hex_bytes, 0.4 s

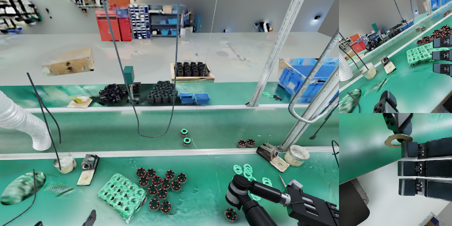R 530 746 210, -4 99 -9, -48 6 87, 0, tips -112 -75 122, -84 -79 110, -59 -94 111, -37 -112 104. L -408 675 176, -30 35 89, 95 3 31, 114, tips -111 41 144, -161 174 130, -136 197 130, -109 215 122. Base. Camera 816, 0 66 75, 100 0 0

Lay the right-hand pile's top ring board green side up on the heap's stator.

814AFA77872A5CB318FFF800800800800800800800800800800800800800800800800800800000800800800800800800800800800800800800800800800
